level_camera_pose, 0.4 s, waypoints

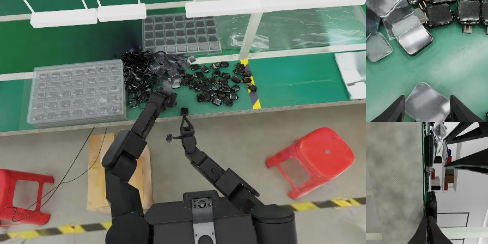R -9 1162 497, -16 0 99, 1 -100 0, 2. L -77 1118 605, 26 79 55, 90 1 -44, 44. Camera 1165, -1 92 38, 100 2 0
R498790374484500599501400500002 L481779401526579555590501456044

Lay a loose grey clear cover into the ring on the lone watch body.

R498790374484500599501400500000 L488779391539579548578500437039
